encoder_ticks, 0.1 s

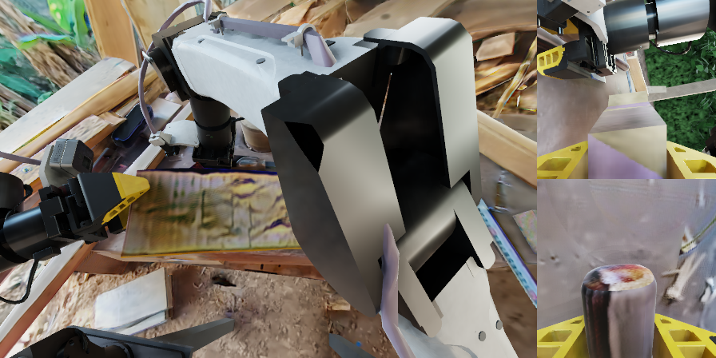R joints 45 146 132 -69 -8 -52, 353 153 31, -2 19 -98, 99 12 0, 34. L joints 38 72 28 -46 81 15, 226 198 145, 61 -77 -17, -11 -30 95, 40. Camera 117 -6 404, 48 11 -87, 12 -99 -6
2557,3708,3546,1262,1954,1457,34,2479,2866,2370,1526,2965,2222,40

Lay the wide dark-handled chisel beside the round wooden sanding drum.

2551,3721,3547,1261,1946,1456,0,2479,2866,2370,1526,2965,2222,0
